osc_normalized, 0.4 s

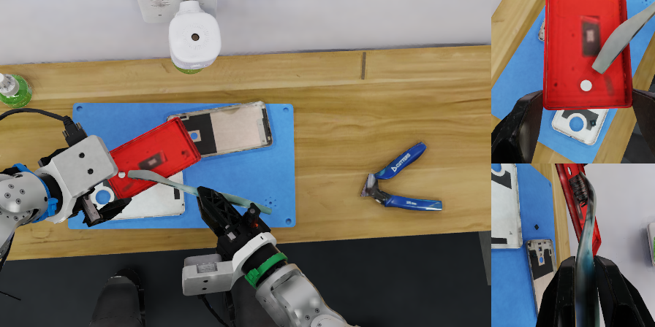R 230 15 132, 71 62 -32, 44 -4 90, 15. L 255 133 120, 31 -55 -77, -86 -51 1, 65. Camera 144 9 864, 18 -6 -98, 1 -100 6

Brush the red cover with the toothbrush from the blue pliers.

[0.122, 0.082, 0.027, -0.080, 0.019, 0.005, 1.00, 0.000, 0.000, 0.000, 0.000, 0.000, 0.000, 0.41]
